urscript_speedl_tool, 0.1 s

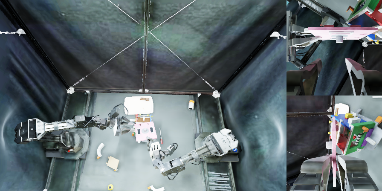R 48 1017 217, -30 50 82, 8 86 -50, 6. L -45 982 278, 96 29 -2, -13 50 86, 43. Camera 1254, 2 90 44, 100 -2 0

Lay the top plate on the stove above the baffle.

speedl(in_tool([0.000, 0.000, 0.000, 0.00, 0.00, 0.00]), a=5) # right
rq_move(255) # right
speedl(in_tool([0.044, 0.021, 0.104, 0.05, 0.00, 0.12]), a=5) # left
rq_move(83) # left
